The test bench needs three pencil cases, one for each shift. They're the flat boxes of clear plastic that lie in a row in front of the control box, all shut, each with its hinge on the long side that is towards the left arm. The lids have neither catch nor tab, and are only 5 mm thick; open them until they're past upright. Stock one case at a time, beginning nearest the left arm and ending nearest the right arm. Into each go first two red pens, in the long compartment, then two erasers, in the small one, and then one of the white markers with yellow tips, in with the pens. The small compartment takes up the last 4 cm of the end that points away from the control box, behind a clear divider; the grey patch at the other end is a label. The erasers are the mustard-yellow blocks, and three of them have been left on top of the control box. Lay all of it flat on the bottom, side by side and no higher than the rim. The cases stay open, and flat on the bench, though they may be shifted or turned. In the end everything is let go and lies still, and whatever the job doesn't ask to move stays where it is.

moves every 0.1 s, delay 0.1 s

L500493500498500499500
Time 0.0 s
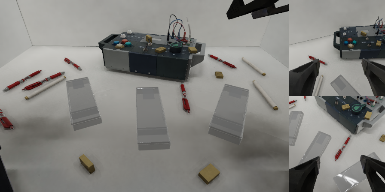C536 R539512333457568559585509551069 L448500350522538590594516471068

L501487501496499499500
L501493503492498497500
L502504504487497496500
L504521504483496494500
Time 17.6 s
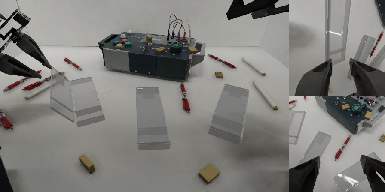C536 R539512333457569559585509551069 L443548341554581522576442529027

L496493507
L496495507
L496495507
L496495507
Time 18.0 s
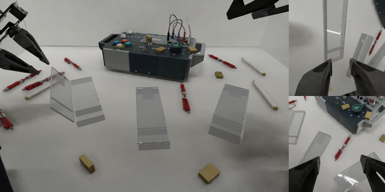C536 R539512333457569559585509551069 L443547341554581522576442528027

L497496505
L498498503
L499499502
hold
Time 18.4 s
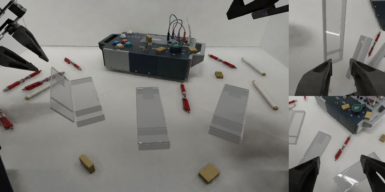C536 R539512333457569559585509551069 L443546343553581524577442528027

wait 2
L497491503500501501500
L494482505
L485486513501507507500
L477496520502511512500
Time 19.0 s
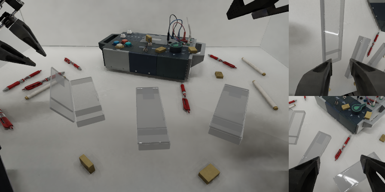C536 R539512333457569559585509551069 L440542345551583523579444526027

L472507525502513514500
L471514525501513514500
L475516524501512512500
L475517524501513512500
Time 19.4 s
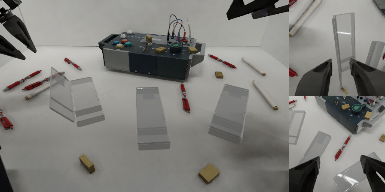C536 R539512333457569559585509551069 L430545352541589519588456516027

L475517525500514512500
L476516524500513511500
L476516524500513511500
L474517526500514512500
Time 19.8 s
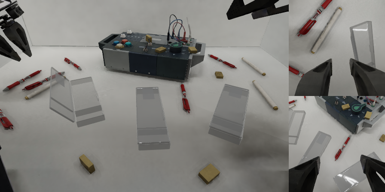C536 R539512333457569559585509551069 L419551361530594514595470502027

L476516525500513511500
L475515525499513511500
L474515526499514511500
L476515525499514511500
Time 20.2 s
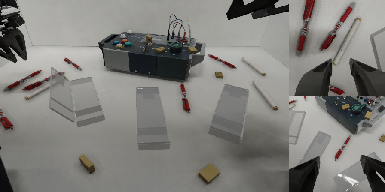C536 R539512333457569559585509551069 L408557369519598509598483488027

L477516525498514511500
L478517524497514511500
L481516522498514510500
L489510514499509506500
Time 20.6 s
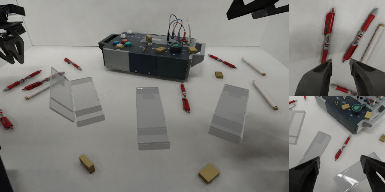C536 R539512333457569559585509551069 L399563376508600504596494474027

L495511509499506504500
L498513506500505503500
L500514506500506504500
L500512506500505503500
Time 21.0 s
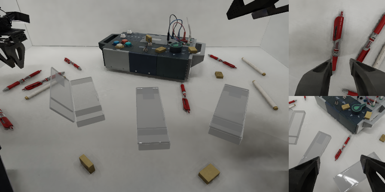C536 R539512333457569559585509551069 L396568377504600502595497469027

L501510505500504503500
L501508505500504502500
L501507505501504502500
L501506505501503502500
